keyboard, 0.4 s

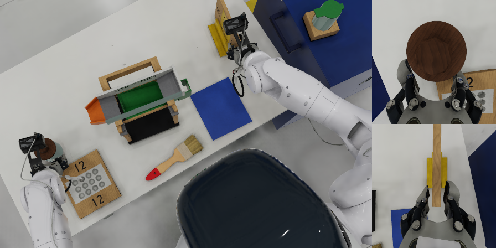R 157 1214 499, -25 72 65, 94 0 35, 35. L -428 1289 137, -22 86 46, 95 8 31, 89. Camera 1314, 0 98 19, 100 0 0

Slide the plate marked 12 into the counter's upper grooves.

R> d8 r24 s24 z5 L> d9 f5 s15
